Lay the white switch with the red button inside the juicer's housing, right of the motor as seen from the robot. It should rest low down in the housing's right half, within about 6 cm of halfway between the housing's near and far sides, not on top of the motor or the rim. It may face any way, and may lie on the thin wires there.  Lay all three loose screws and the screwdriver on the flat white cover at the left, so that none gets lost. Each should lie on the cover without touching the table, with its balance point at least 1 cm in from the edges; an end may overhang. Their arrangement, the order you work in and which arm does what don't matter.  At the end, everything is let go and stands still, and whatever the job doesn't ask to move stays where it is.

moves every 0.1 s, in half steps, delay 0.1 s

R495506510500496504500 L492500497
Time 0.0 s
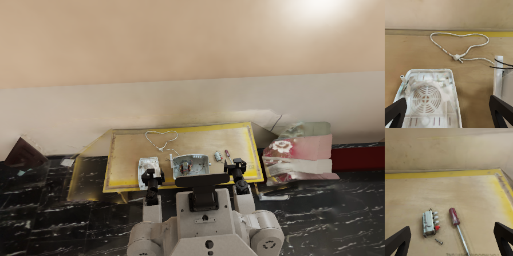C559 R556837390489536593599502511089e567829232 L433843375489539591599501511089e456827218

R486520517497492506500 L484502495
R483530531497488510500 L467502491
R480540540495486512500 L453502488
R475544548489484513500 L437504482
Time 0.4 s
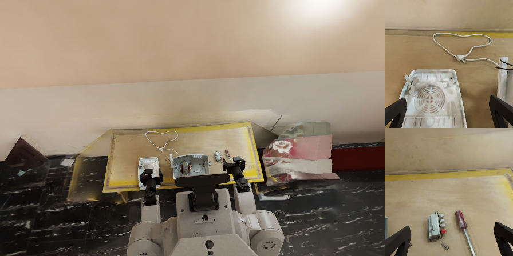C559 R554840394482536591598508517089e568831237 L429843375489539591599501511089e455827218

R471540553485482513500 L430504479
R471534555481484510485 L418506476
R471530553477486508485 L412506474
R467526547472488501479 L406506471
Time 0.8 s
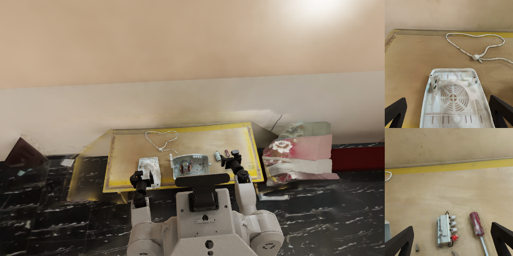C559 R549847404469544584595519525078e571835251 L414842371489539591599501512089e448826216

R466522541468490497488e514512588 L404508471
R463518533467492491482e512510586 L402508473
R465520527465492485489 L402508473
R472524519464494478489 L406506473
